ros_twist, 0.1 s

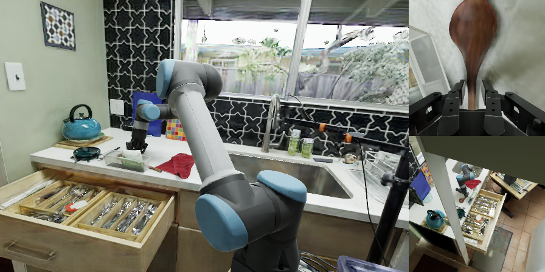R 767 -94 270, -4 26 -96, 13 -96 -26, 26. Camera -123 483 703, 59 -76 -27, -78 -62 7

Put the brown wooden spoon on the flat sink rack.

twist: {linear: {x: -0.004, y: -0.013, z: 0.000}, angular: {x: 0.03, y: 0.04, z: -0.01}}
gripper: {position: 0.026}
